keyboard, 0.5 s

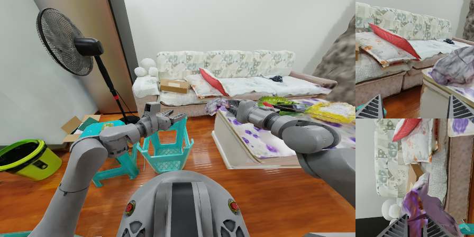R 278 282 492, -21 24 95, 5 97 -24, 16. L 1 327 463, 60 22 77, 80 -15 -58, 83. Base. Camera 982, 0 62 79, 100 0 0

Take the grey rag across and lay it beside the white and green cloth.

R> a54 f3 w20 k1 q5 x16 L> d52 r18 w13 e3 j6
